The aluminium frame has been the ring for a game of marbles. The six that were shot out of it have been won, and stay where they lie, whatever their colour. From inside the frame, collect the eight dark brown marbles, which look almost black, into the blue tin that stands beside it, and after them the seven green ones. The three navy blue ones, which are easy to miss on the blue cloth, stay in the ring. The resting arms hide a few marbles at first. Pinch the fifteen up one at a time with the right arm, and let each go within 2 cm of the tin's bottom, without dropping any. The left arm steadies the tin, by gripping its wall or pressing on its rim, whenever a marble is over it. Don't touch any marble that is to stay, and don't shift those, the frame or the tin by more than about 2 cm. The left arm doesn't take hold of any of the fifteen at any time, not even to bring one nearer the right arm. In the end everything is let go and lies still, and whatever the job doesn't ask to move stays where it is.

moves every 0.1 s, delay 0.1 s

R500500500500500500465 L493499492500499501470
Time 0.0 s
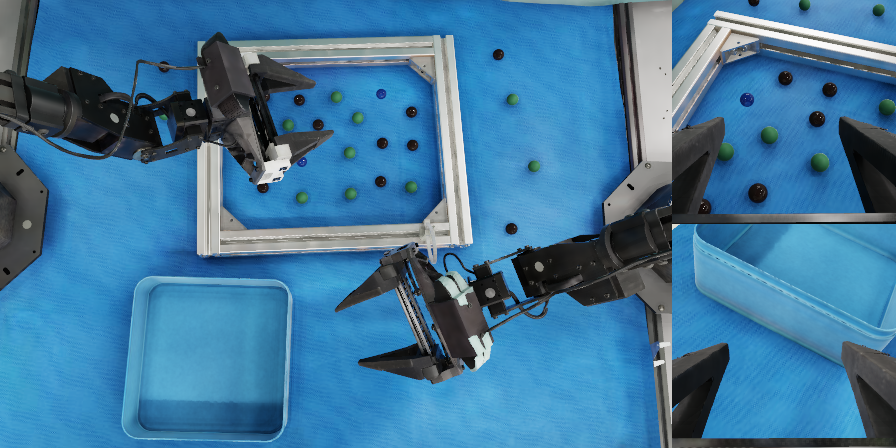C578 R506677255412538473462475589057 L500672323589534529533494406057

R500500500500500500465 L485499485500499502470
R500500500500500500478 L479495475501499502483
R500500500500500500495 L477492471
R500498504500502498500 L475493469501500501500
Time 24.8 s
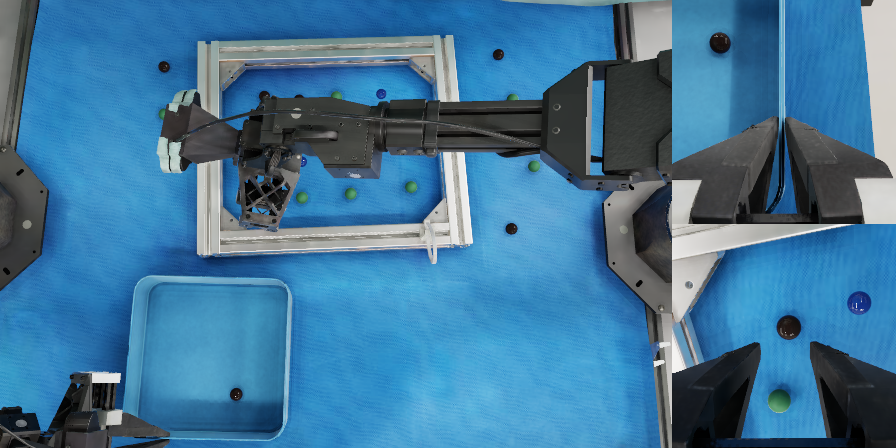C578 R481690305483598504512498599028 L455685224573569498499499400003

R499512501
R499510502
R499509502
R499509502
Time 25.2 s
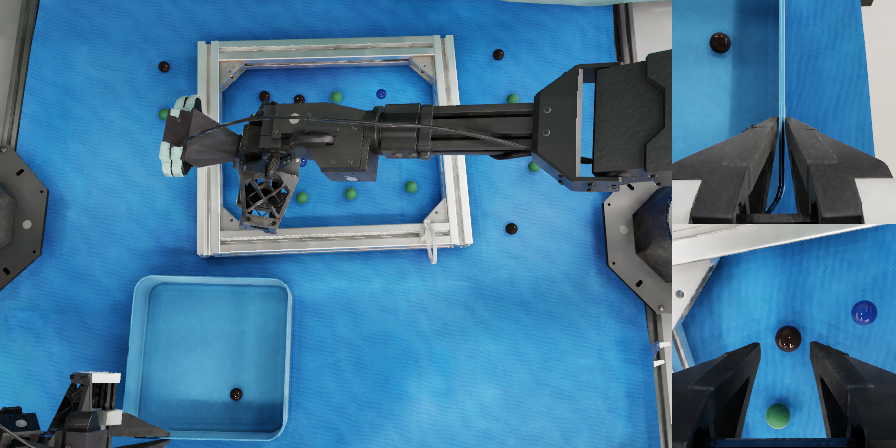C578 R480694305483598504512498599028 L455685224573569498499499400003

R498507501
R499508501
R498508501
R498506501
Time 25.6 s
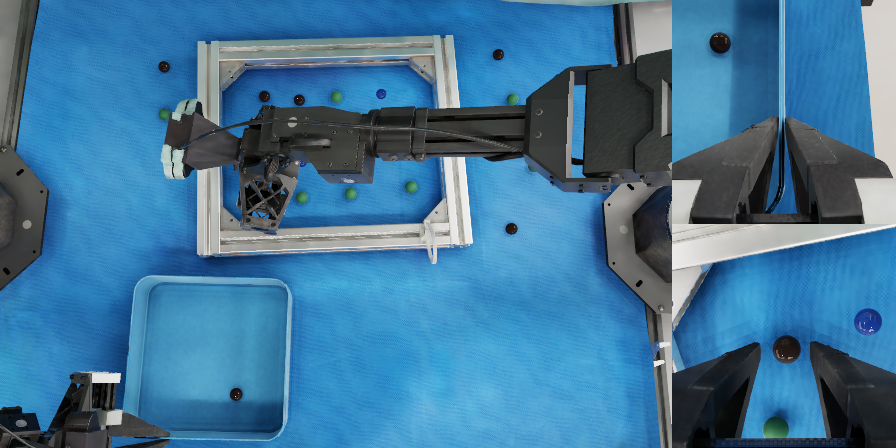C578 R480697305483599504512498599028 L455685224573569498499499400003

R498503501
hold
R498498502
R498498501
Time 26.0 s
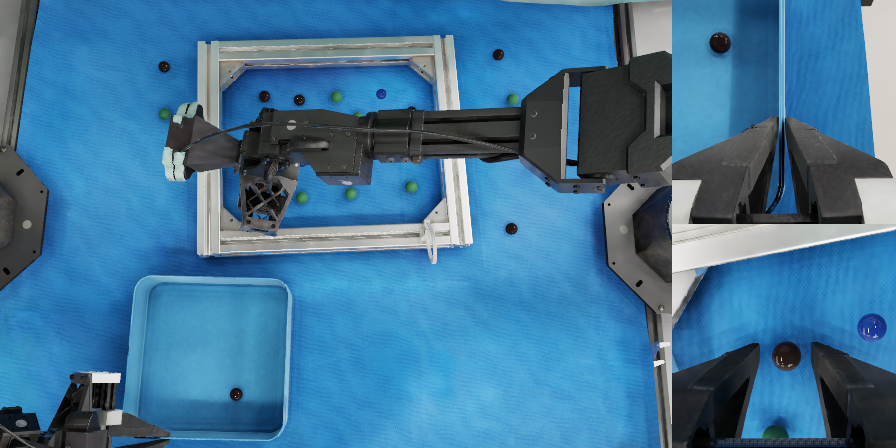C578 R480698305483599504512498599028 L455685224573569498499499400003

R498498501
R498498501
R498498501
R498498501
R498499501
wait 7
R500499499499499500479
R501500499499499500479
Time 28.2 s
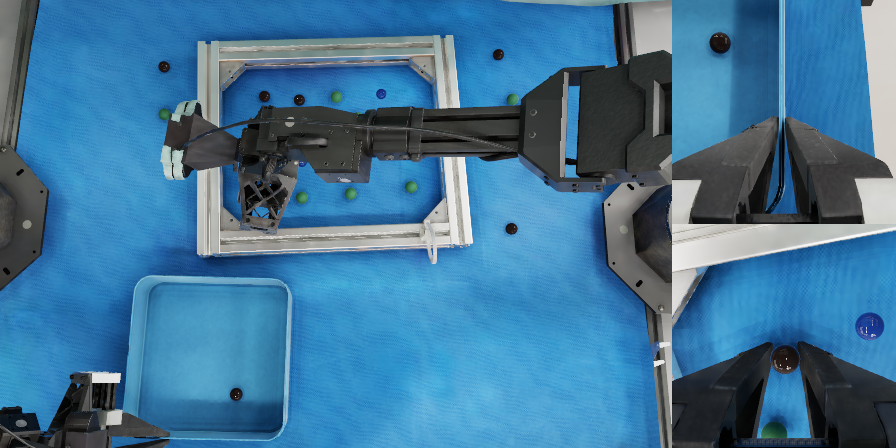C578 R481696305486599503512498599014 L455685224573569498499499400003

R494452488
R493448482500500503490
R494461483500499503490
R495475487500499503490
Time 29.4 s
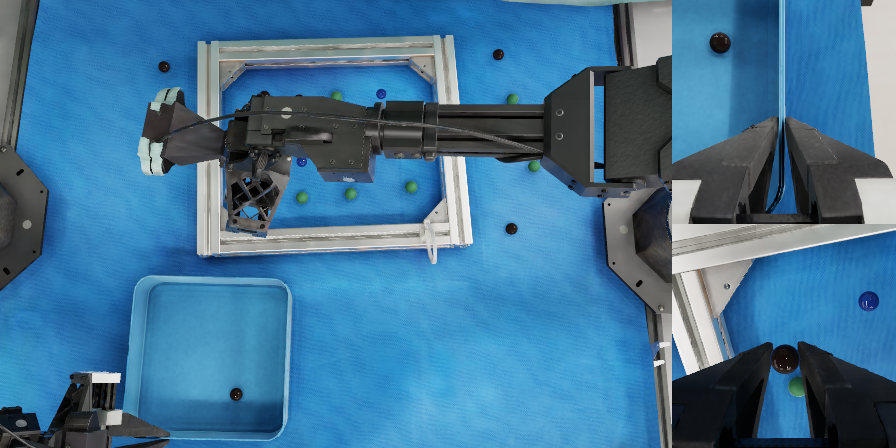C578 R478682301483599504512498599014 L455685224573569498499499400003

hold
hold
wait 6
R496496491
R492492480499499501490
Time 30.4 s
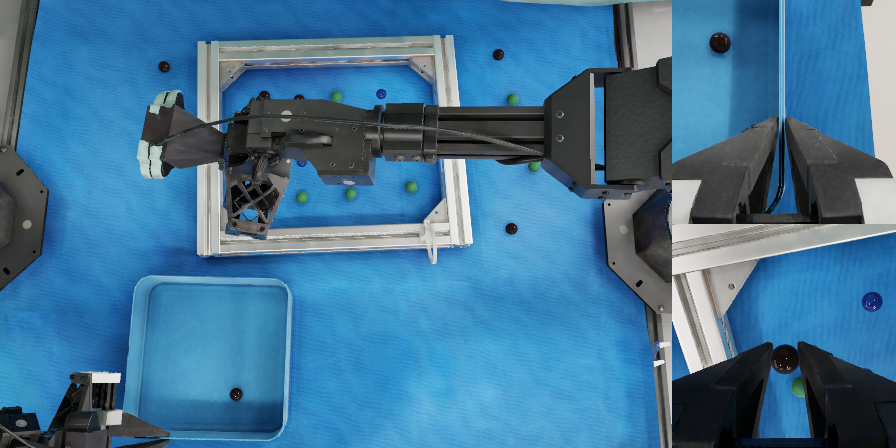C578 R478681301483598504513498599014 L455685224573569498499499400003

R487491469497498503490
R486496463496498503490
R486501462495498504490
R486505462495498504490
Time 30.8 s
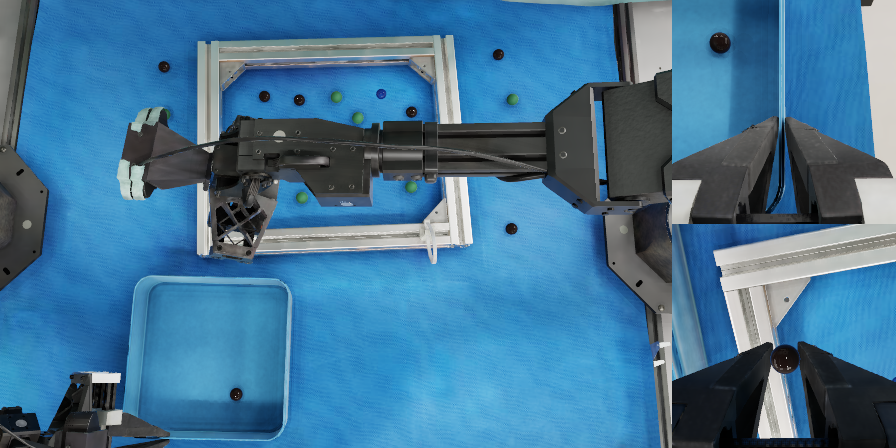C578 R473675289476597500511502599014 L455685224573569498499499400003

R485509464494498505490
R484511463493498506490
R484512463493498506490
R484512463493498507490
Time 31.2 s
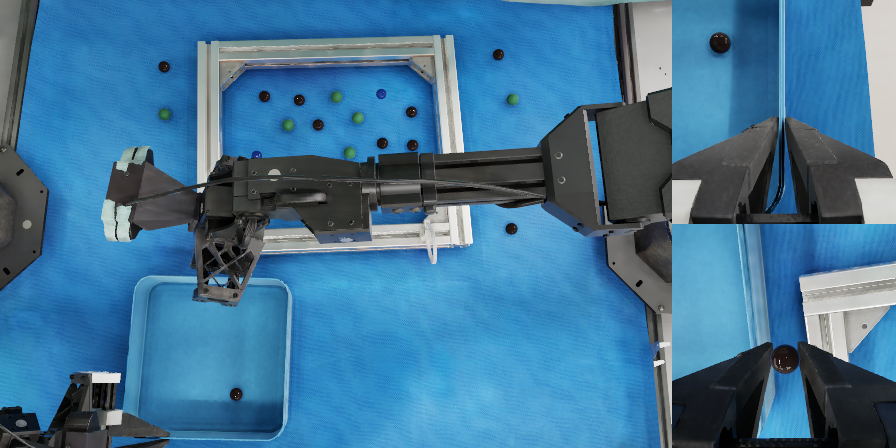C578 R467675277468594493508511599014 L455685224573569498499499400003

R484514462493498506490
R485516462493498506490
R485518462494498505490
R485519463494498505490
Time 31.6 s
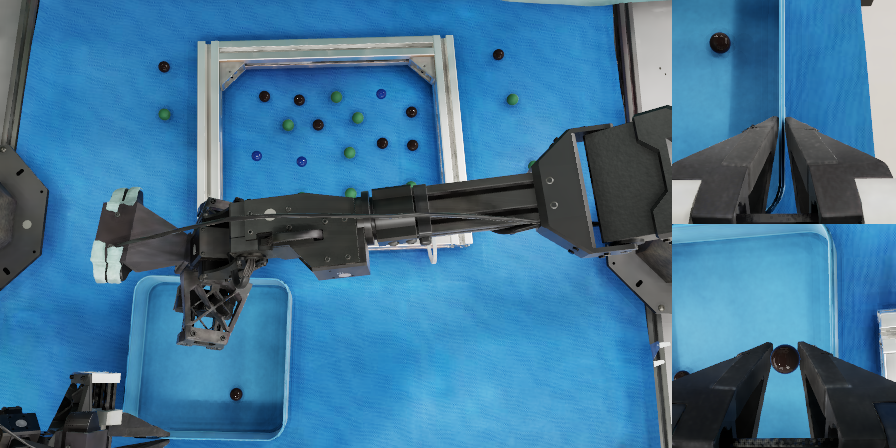C578 R461676264459590485505519598014 L455685224573569498499499400003

R485521463495499504490
R485524465496499503490
R487529469
R490531473
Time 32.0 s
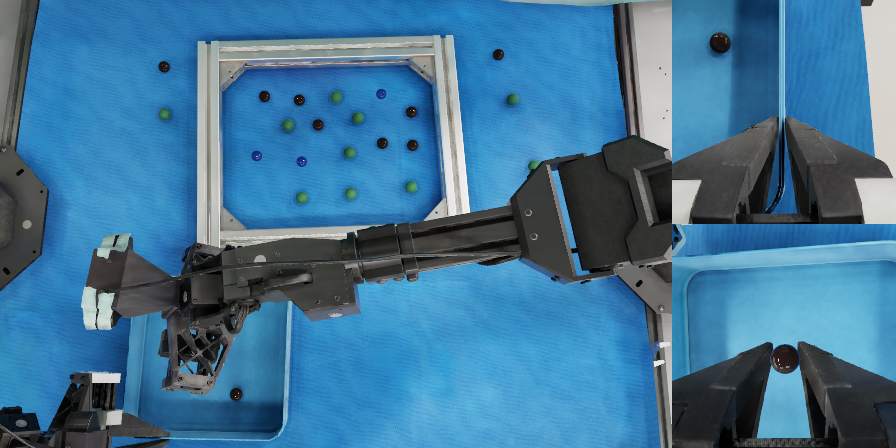C578 R455682251454586479502524597014 L455685224573569498499499400003

R493527482
R495527489
R497527494
R498526497
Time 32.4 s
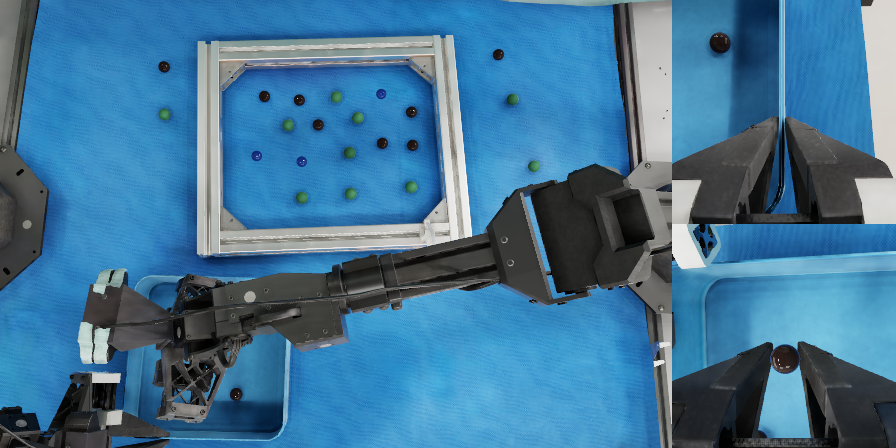C578 R454688247454586479502525597014 L455685224573569498499499400003

R498523497
R499521497
R500520497
R500518498
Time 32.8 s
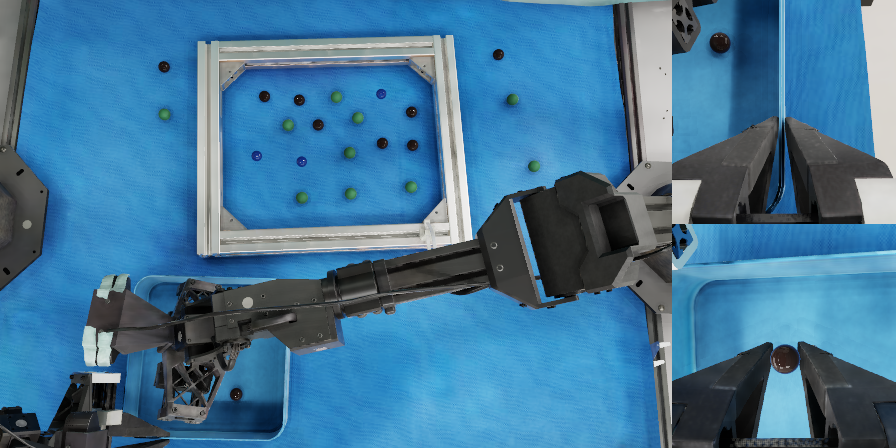C578 R453692246454586479502525597014 L455685224573569498499499400003

R501520499
R501520499
R502519499
R503518499
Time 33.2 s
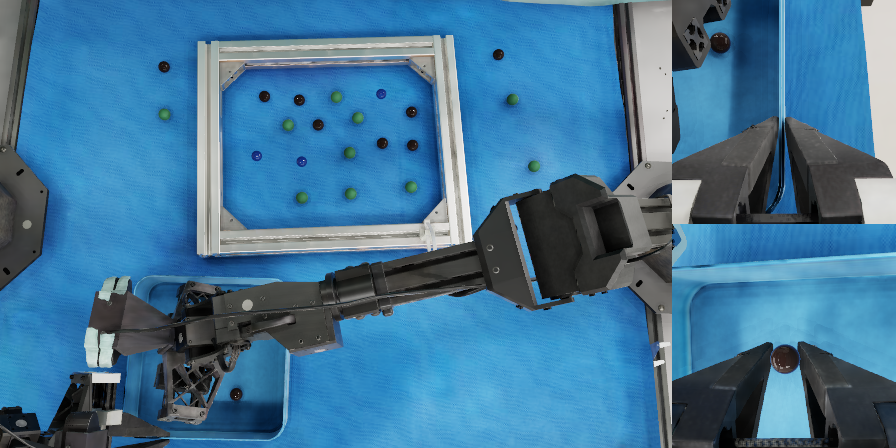C578 R452693246453586479502525597014 L455685224573569498499499400003

R503515500
R503513499
R504515499
R503514499
R502511500
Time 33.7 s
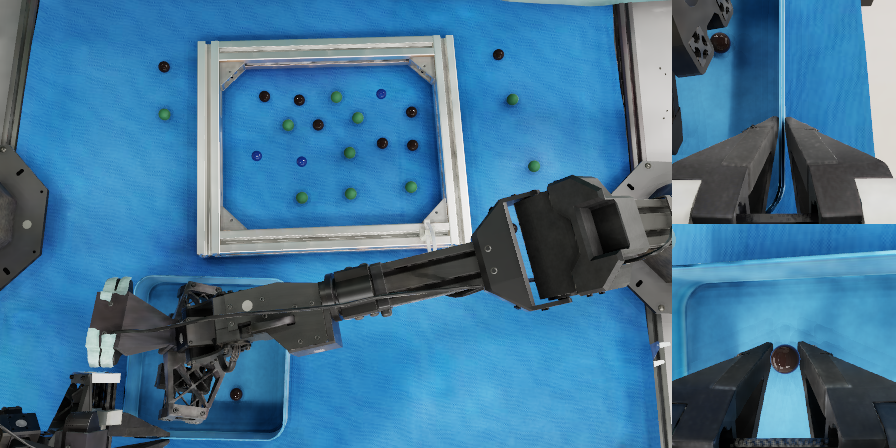C578 R453695246454586479503524597014 L455685224573569498499499400003

R502508500
R501504499
R501502499
hold
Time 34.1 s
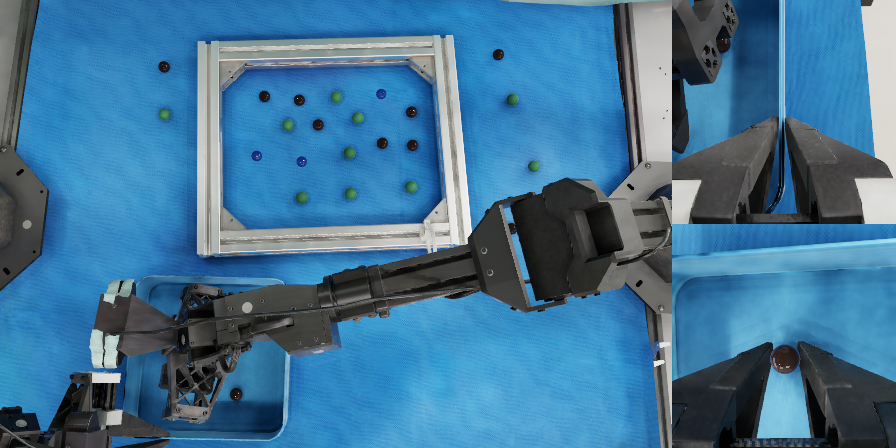C578 R453697246455587479503524597014 L455685224573569498499499400003

hold
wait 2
R500500500500500500514
R501501501501500500509
R500499500500500500506
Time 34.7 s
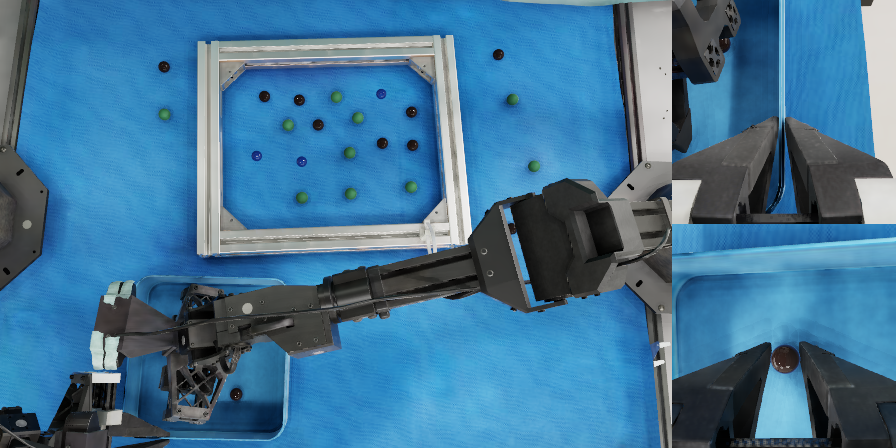C578 R453697246455587480502524597023 L455685224573569498499499400003

hold
hold
hold
R501487502
R501475503
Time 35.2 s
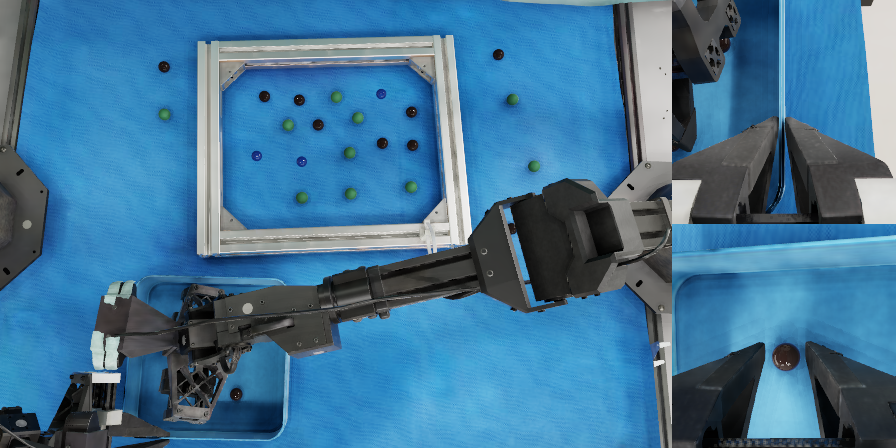C578 R454697246456587480502524597022 L455685224573569498499499400003

R503463510
R504452516
R508450525500501503500
R511459535501503501500
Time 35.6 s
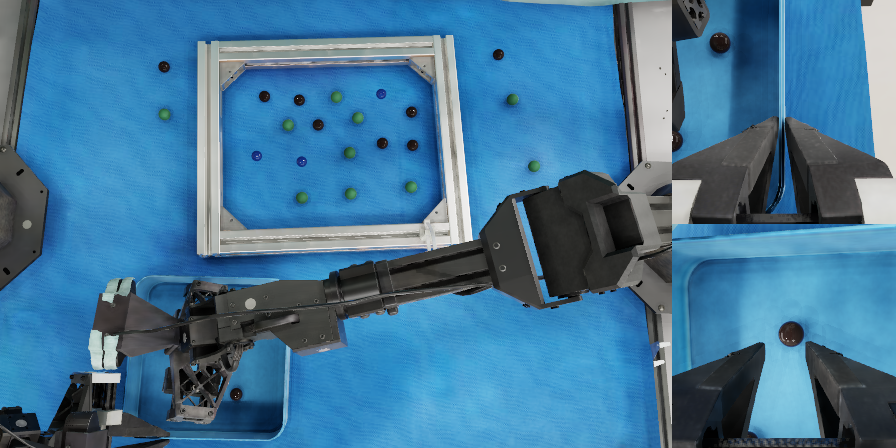C578 R457688249458588480502523597022 L455685224573569498499499400003

R514467541501504500500
R516473543502504499500
R517477543502505498506
R517480542503505498506
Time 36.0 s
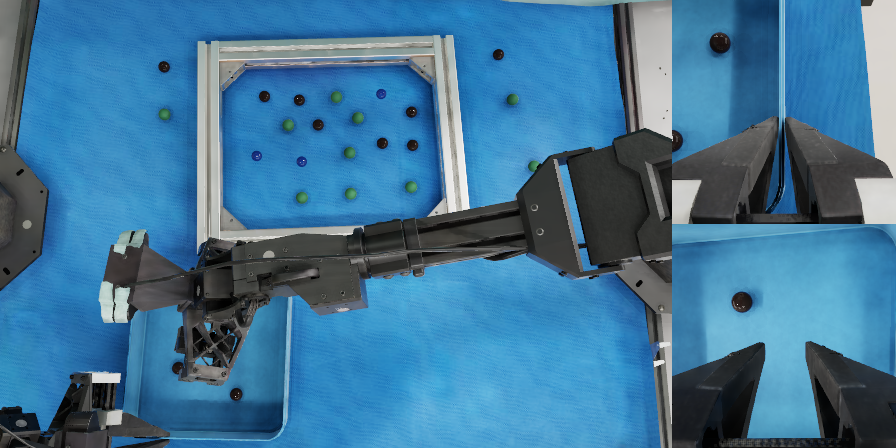C578 R463682260460590483506521598024 L455685224573569498499499400003

R518483543503505497500
R519485542504505497500
R519487543504505496500
R519489542504505496500
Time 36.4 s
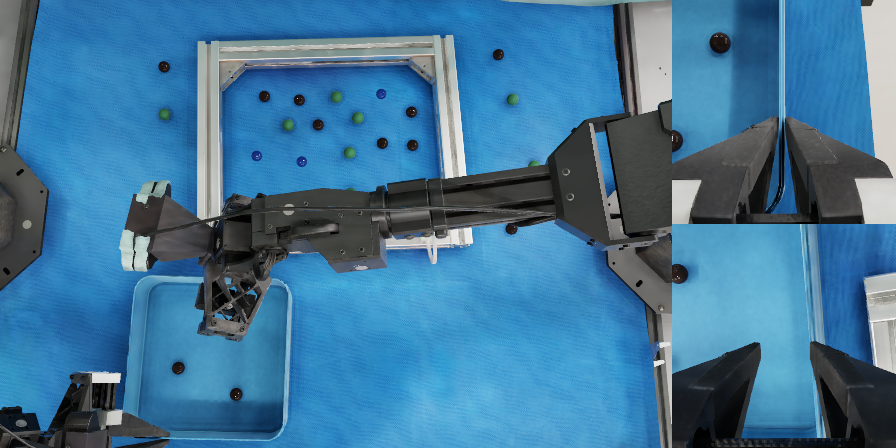C578 R470680273464593489512517598028 L455685224573569498499499400003

R520491543504506496500
R520492543504506496500
R520493542504506495500
R520494542504506495500
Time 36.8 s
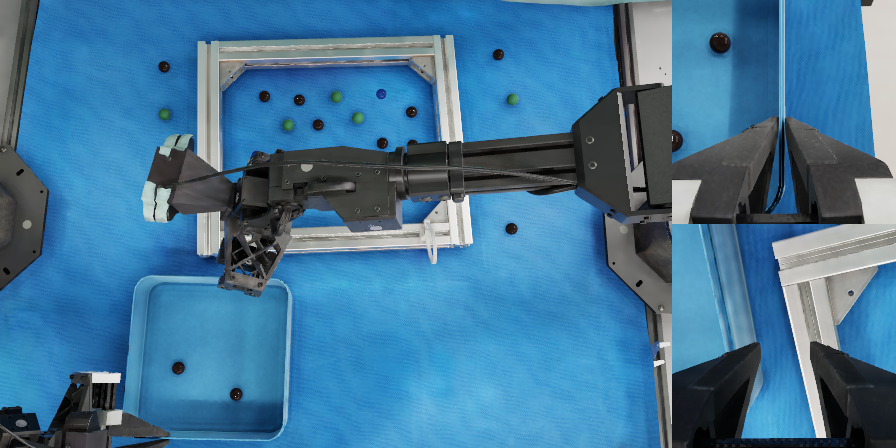C578 R477680286471595495518511598028 L455685224573569498499499400003

R520497543504506495500
R521498543504506496500
R521499542504506496500
R521500542504506496500
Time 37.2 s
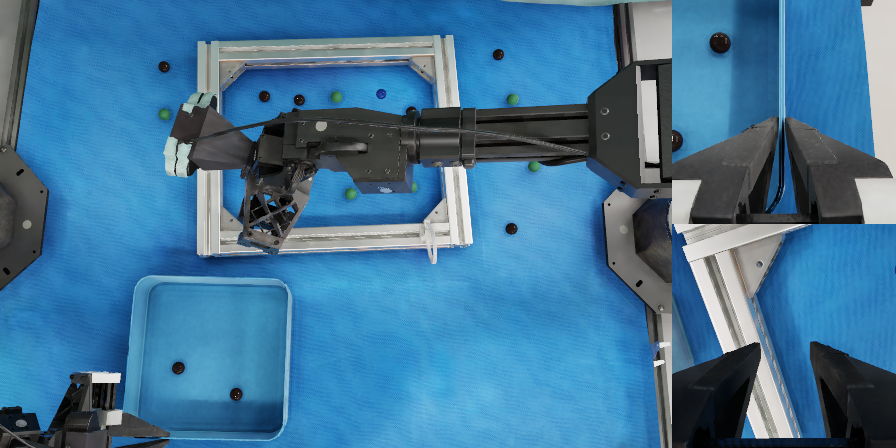C578 R484681298477597501524505597028 L455685224573569498499499400003

R521501541504505496500
R521502541504505497500
R521504541503504497500
R519505539503504498500
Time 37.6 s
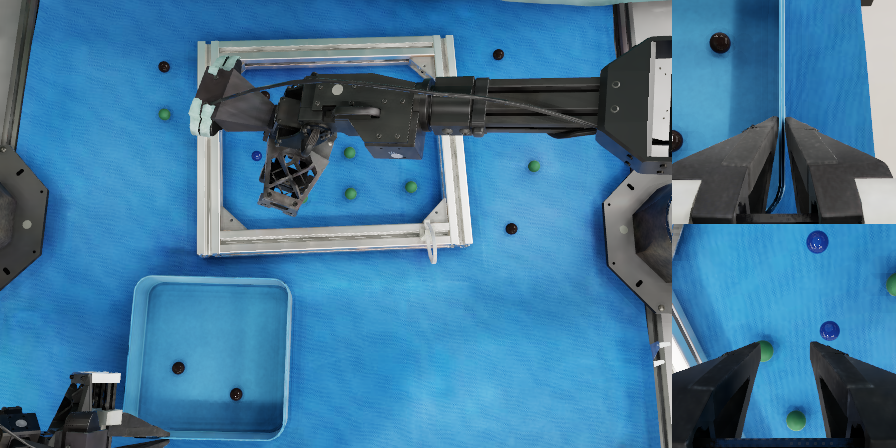C578 R492685312483598506529499596028 L455685224573569498499499400003

R513501528502503499500
R512502523
R510502520
R510503521
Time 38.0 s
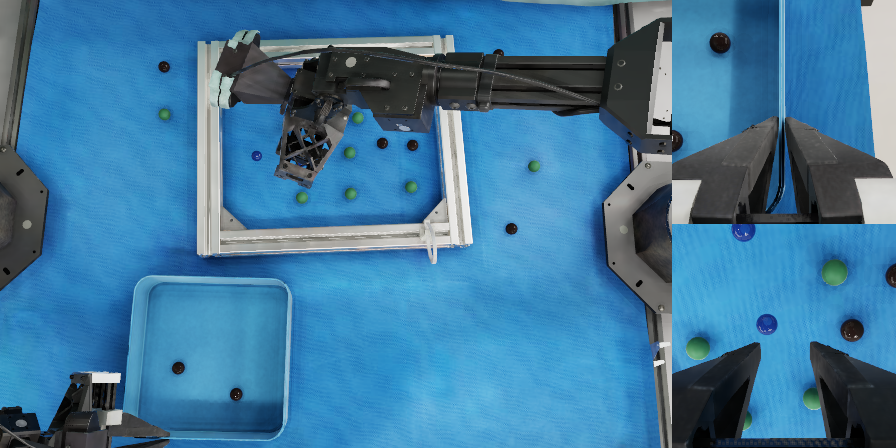C578 R495687318485599507530498596028 L455685224573569498499499400003

R510502521
R507499515
R505498512
R505498509
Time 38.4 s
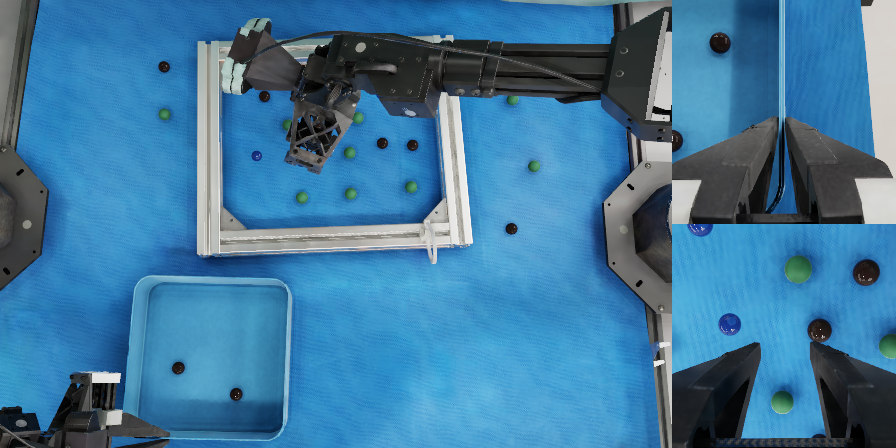C578 R498689323484599507530498595028 L455685224573569498499499400003

R506499510
R505499511
R505499512
R505499512
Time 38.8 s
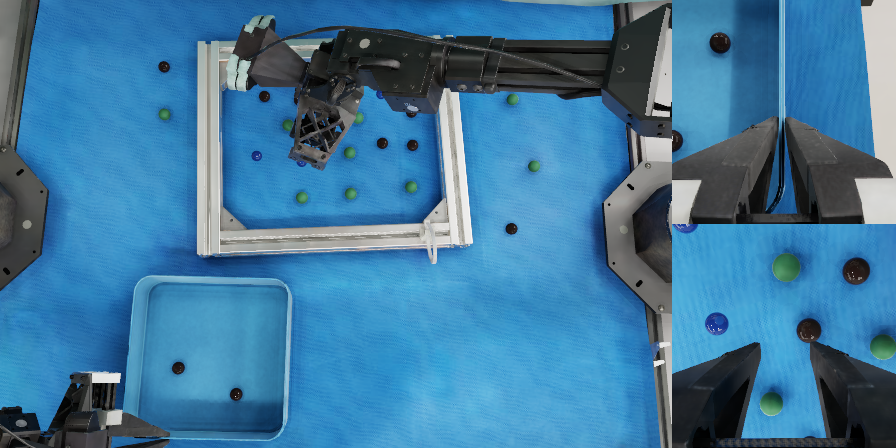C578 R499690325484598507530498595028 L455685224573569498499499400003

R505499510
R504498507
R503497505
R502495504
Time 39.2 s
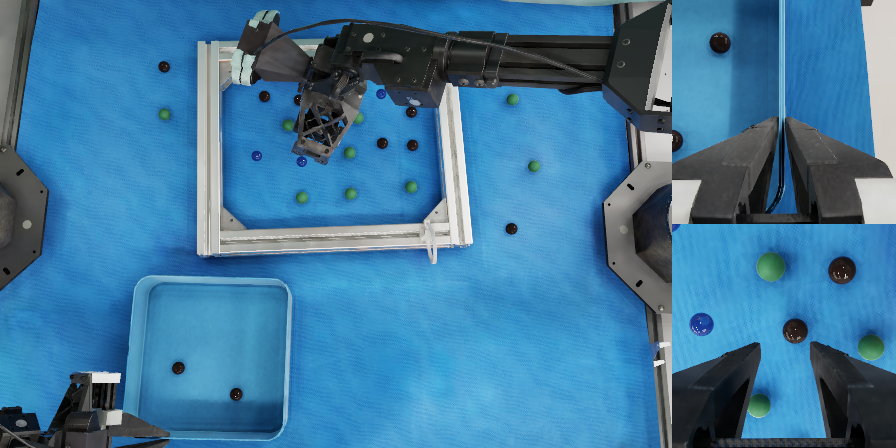C578 R500691326484598507530498595028 L455685224573569498499499400003

R502496505
R502496505
R501496504
R501497503
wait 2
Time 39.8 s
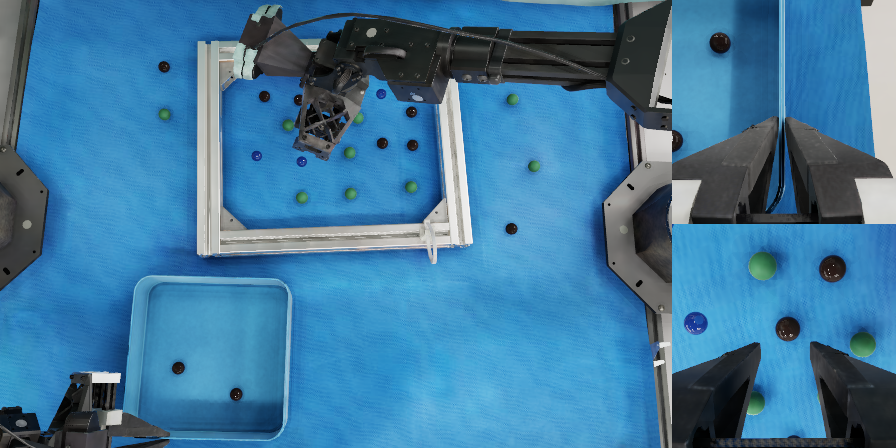C578 R500690327484598508531498595028 L455685224573569498499499400003

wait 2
R500507501
R499512501500501499500
R498512502
R499516501
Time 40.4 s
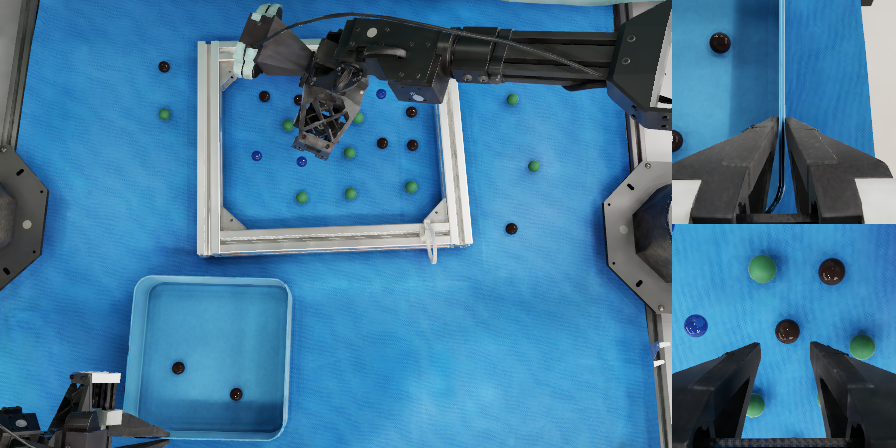C578 R499690327483598508531498595028 L455685224573569498499499400003

R499518501
R499518501
R500517501
R500517501
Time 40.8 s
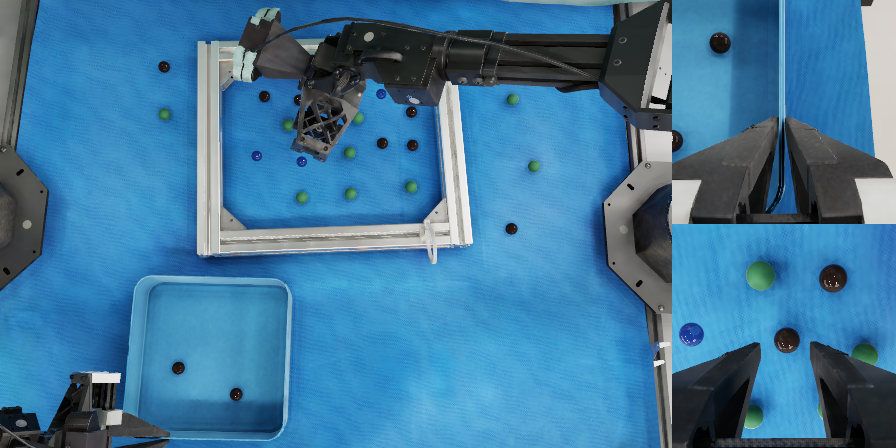C578 R499693328483598508531498595028 L455685224573569498499499400003

R499518501
R499517501
R499513501
R500511501
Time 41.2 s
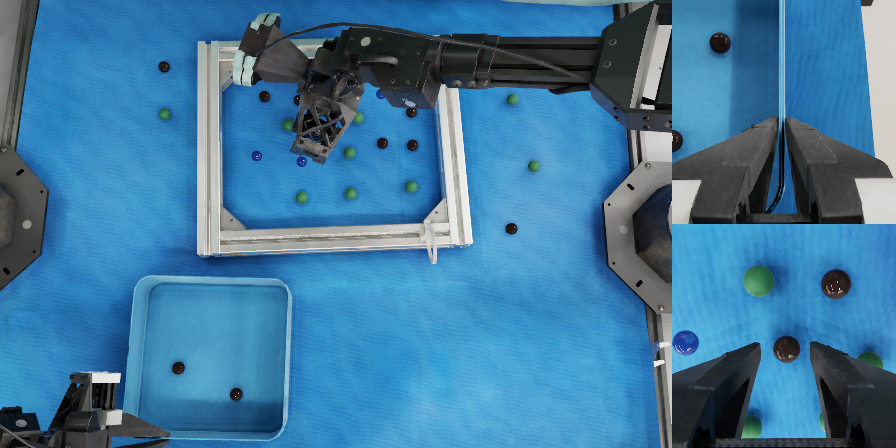C578 R499695328483598508531498595028 L455685224573569498499499400003

R500509500
R500509501
R500510500
R499506501
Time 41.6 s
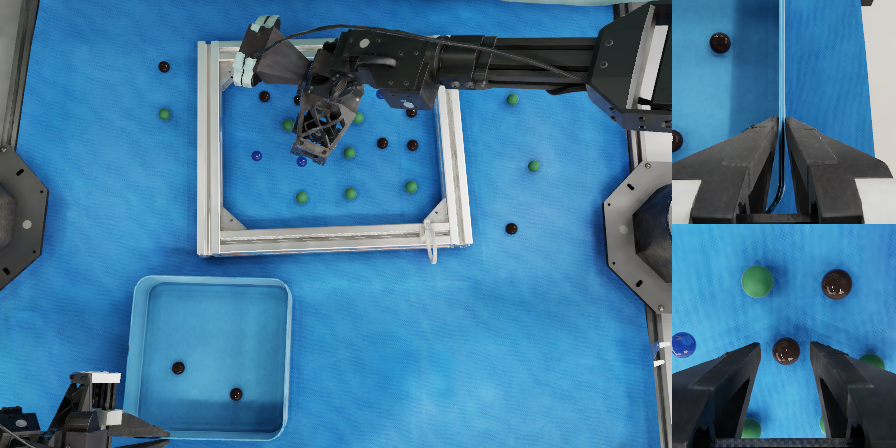C578 R499697328484598507531498595028 L455685224573569498499499400003

R499503501
R498500501
hold
hold
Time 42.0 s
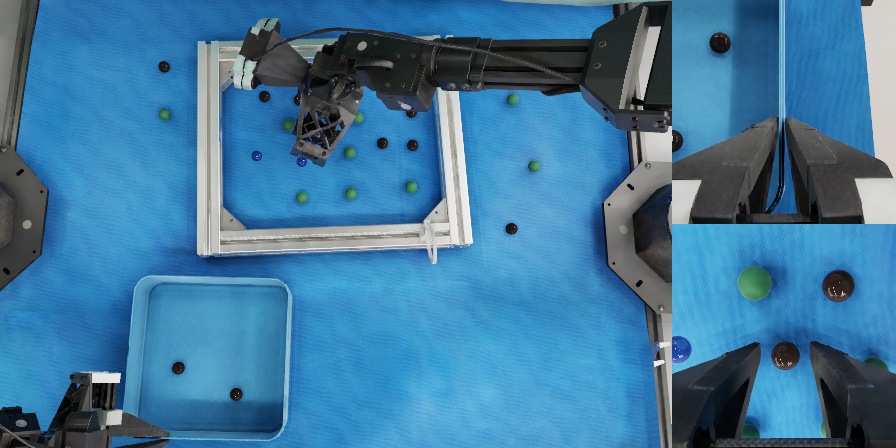C578 R499698328484598508532498595028 L455685224573569498499499400003

hold
hold
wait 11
R500501499500500500479
R500500500500500500479
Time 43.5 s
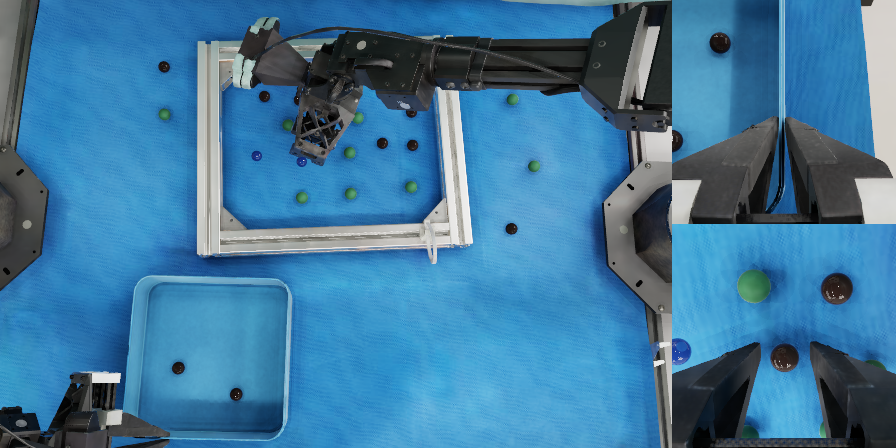C578 R499698328484598508532498595018 L455685224573569498499499400003

R500500500500500500490
R500500500500500500494
R500501500500500500494
R500500500500500500494
R500492500
R500485499
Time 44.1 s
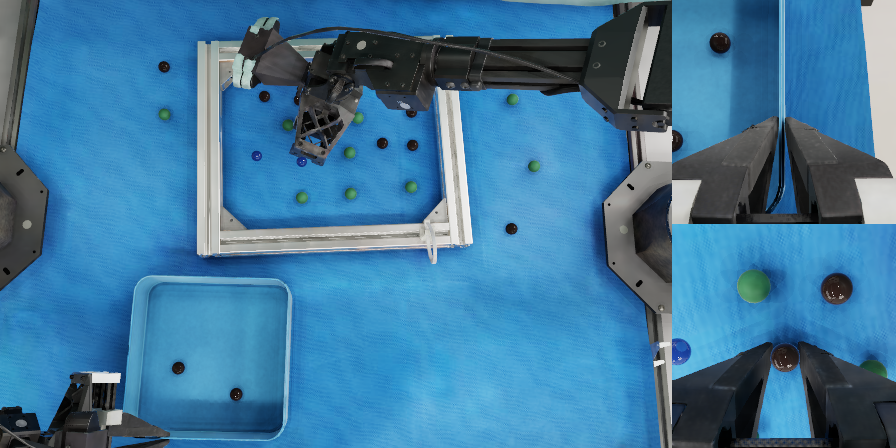C578 R499697328485599507532498595014 L455685224573569498499499400003

R498473498
R496461496
R492452490
R490449483501500503490
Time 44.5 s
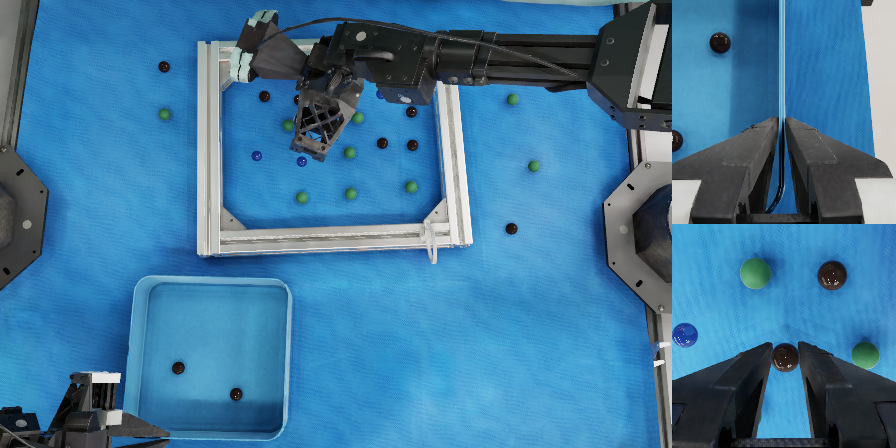C578 R499690328487599507533498594014 L455685224573569498499499400003

R491464483501499503490
R493477488501498503490
R496486494
R497487497
